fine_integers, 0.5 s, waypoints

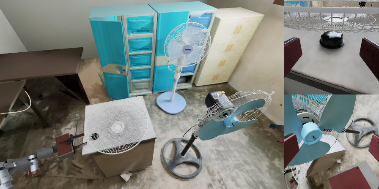R 387 -641 312, 67 30 -68, -44 -59 -68, 84. L 510 406 31, 50 -84 -21, -86 -51 0, 68. Base. Camera 62 3 901, 71 0 -70, 0 -100 0
38730,-64148,31179,-22679,9326,-7326,8400,50981,40614,3121,17801,-10166,14418,6841,0,0,0

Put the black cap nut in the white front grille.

38725,-64152,31181,-22702,9316,-7316,8400,53764,35977,1947,17826,-10160,14417,6849,0,-1,-2
